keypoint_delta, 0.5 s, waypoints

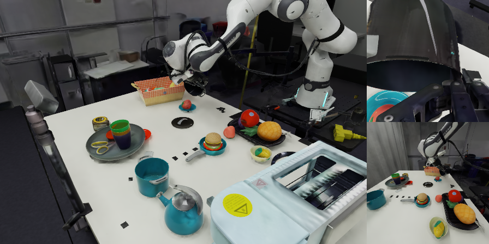R 97 484 1215, 46 70 55, 86 -19 -47, 5. Camera 622, 0 50 87, 100 1 0

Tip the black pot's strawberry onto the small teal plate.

R522444516464556415457557426
